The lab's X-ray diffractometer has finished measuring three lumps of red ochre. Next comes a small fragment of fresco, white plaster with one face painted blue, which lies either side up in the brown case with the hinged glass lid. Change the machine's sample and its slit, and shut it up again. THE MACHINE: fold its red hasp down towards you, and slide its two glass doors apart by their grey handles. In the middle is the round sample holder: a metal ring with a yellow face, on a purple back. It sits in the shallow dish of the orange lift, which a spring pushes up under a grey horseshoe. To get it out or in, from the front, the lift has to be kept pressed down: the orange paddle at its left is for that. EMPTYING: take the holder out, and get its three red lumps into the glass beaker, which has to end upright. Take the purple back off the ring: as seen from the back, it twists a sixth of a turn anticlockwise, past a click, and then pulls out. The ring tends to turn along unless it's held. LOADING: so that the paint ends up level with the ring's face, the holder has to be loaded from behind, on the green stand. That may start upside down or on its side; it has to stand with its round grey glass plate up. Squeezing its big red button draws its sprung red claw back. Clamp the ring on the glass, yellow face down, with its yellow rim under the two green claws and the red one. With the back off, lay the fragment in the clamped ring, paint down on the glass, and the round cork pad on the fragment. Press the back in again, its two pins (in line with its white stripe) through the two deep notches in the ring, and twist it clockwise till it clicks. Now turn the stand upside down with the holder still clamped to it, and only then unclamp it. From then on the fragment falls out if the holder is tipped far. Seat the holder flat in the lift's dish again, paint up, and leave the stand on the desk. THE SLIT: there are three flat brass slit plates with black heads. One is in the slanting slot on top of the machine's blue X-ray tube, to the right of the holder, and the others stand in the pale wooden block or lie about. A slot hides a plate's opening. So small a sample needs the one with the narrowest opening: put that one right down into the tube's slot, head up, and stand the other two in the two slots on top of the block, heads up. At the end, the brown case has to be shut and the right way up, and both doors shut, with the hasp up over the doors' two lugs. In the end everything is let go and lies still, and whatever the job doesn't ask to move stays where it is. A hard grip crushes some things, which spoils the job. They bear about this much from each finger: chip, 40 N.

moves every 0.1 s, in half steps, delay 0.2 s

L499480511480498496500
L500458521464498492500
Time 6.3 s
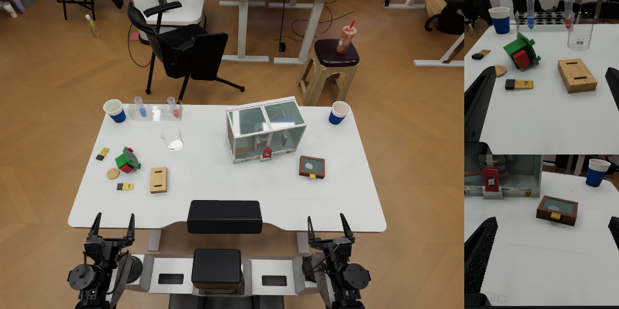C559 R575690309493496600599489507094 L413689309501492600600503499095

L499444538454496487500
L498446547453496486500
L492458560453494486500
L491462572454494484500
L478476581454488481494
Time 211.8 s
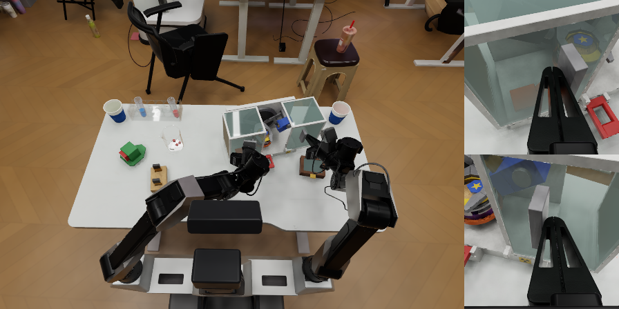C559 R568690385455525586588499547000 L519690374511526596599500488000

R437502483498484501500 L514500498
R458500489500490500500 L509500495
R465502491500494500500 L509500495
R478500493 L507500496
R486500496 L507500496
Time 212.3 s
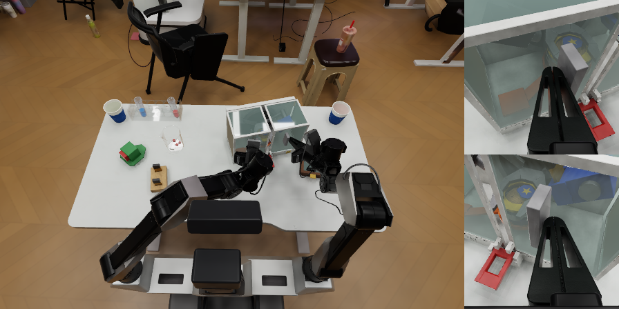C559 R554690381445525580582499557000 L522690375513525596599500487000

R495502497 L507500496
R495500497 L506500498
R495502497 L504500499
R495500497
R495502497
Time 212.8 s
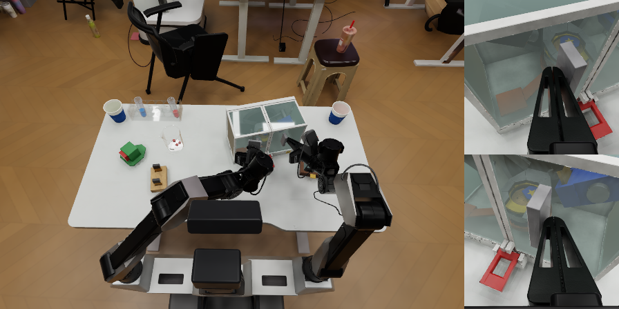C559 R552690381445524580582499557000 L522690375514525596599500486000

R496500498
R496500498
R496500498
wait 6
R509500474 L503500470
R520500447 L505500442
R513518427491512505500 L492494424493502495514
R508536427483530505500 L472484426488504489508
R473566439466536492500 L435464438477498477514
R442582449453534483500 L410454443468494467508
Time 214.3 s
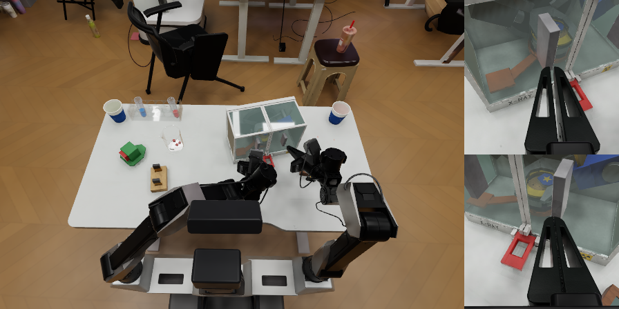C559 R552692370446526580583504555000 L525689364518527595598495482006

R436558482476534481500 L389464456484492485518
R447526512503536479500 L376482468504490505513
R470510518508522488500 L370518479521488533519
R488506511503508495500 L371534483531486550513
R511496512503508497500 L416528489519490534507
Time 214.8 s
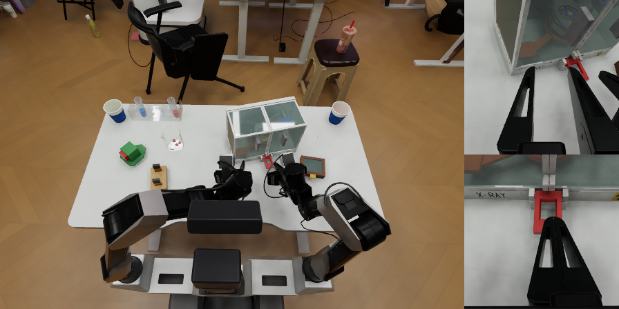C559 R540706363475547585596502527000 L505682351521534592597480485030

R515494511502508499500 L459518496505494512500
R516494512502508499500 L483500502
R516496512502508499500 L486498502
R512496508 L486502502
R507498505 L486502502
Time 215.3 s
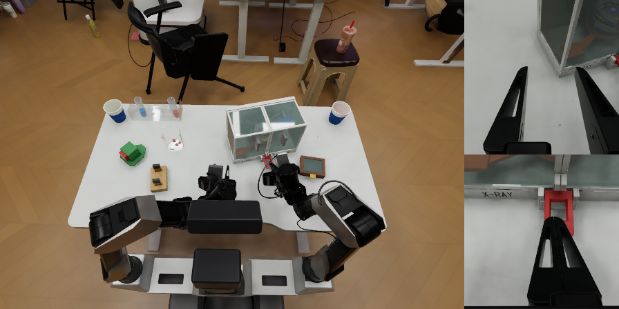C559 R538706363476547585596501527000 L493686350512526596599499488040

R505500503 L489502502
L491500502
L496500501
hold
hold
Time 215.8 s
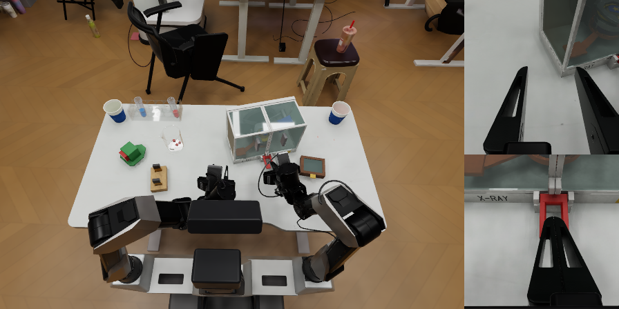C559 R539706364478546586597500525000 L492686350511526596599500488040

hold
R506526492
R511552482
R511574479496502498500
R508576482495502497500
R500556497
R497548505
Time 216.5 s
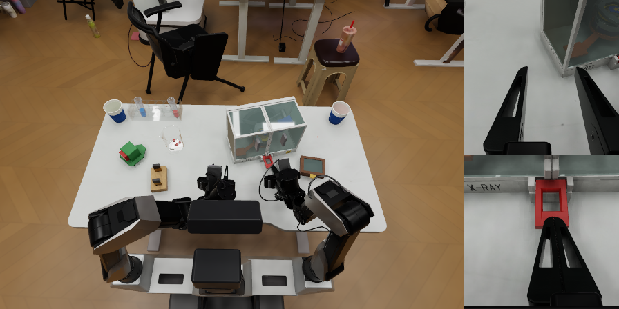C559 R541713363478544587597501523000 L492686350511526596599500489040

R495530518
R494520524
R496500522
R493484519
R495466512
